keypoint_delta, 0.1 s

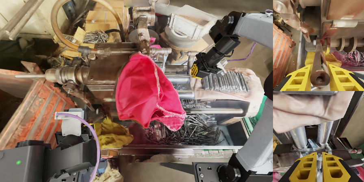R 257 465 331, -36 92 -15, 6 -14 -99, 5. L -189 458 103, 0 72 70, 100 -1 1, 25. Camera 539, -1 88 48, 100 1 0

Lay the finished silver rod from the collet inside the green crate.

R569468480521504477531506489 L500500500475500500525500500
